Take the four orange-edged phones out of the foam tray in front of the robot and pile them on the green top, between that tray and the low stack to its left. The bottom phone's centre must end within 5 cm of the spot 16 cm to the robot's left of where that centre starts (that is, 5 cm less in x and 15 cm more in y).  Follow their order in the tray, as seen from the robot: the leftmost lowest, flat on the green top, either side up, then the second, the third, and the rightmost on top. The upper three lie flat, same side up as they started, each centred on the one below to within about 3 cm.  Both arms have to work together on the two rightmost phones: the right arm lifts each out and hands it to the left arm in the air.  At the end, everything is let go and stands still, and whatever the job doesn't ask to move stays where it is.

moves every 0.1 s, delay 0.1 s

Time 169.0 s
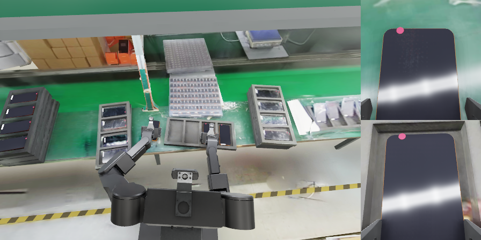C558 R557790402505576565600501491074e570771296 L458792413505577564600501492088e409743324

R500502498 L503500500
R501491499502501501490 L503494500
R503480500505501501490 L503487500
R502471499505500500490e508499501 L503472500501502500500
R502461501505499500490e509497506 L504457501502503500500
R497459503506493497490 L506453502506508502512
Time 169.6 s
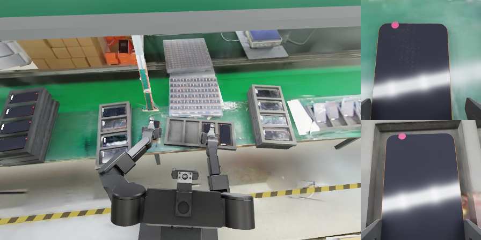C558 R557786400505576564600501491074e572771296 L461786411507579561600499491088e408742325

R492459505508489497490 L505461500508512504512
R484463504510482494490 L511477490508518506507
R482467503511478492490 L518484486509523507500
R479471500511474491490 L522486483510526508500
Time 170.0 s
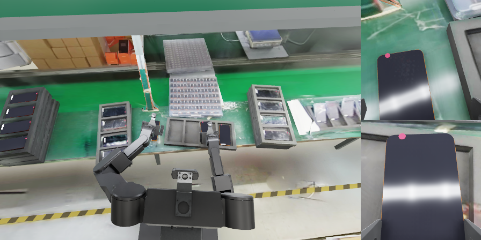C558 R551777399494571570599494515074e579769296 L467774410519571567595505468098e403736325

R478471500512473490490 L522486482511528509500
R478469500513473490490 L522485483511528509500
R477468500512472491490 L521483484512528508500
R477469500512472491490 L522484484512528508500
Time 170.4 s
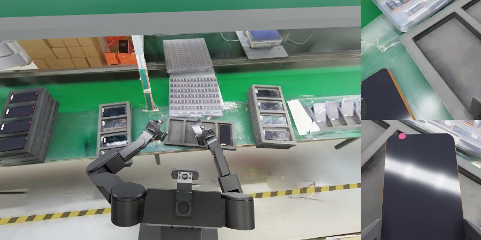C558 R540772397473565571583478552074e591764299 L478769403541562567573521435098e397731325

R477470501512473490490 L521486483511527509500
R477471500512473490490 L522486484510527509500
R475472499511472491490 L522485484511527509500
R477475499510473491490 L520486485512527508500
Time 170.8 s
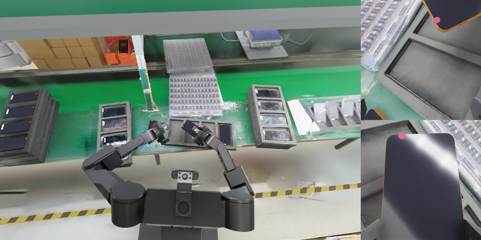C558 R529764395453562563551460576074e600756308 L489763397561556556539540417098e396723328

R478476501511473491490 L520488484511527508500
R480481501510476491490 L519492488509523508500
R485487503508480491490 L519495493508519507500
R490497504506486494490 L517501496505514505500
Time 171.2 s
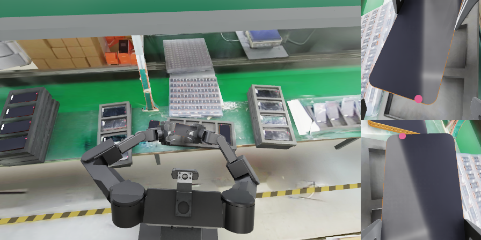C558 R519758392438561549514447584074e604747318 L497757391573555541505555417098e397718333

R495504505505492496490 L518505499502509503500
R499509504503497498490 L511507502502504503500
R501509504 L505507503
R502504504 L501506502
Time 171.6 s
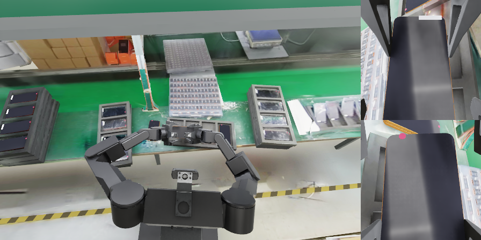C558 R518762393437562547506444583074e604744321 L503758390575555536497557418098e400717337

R501501502 L500505501
L500504500
R501498502 L500504500
R501497502 L500503501
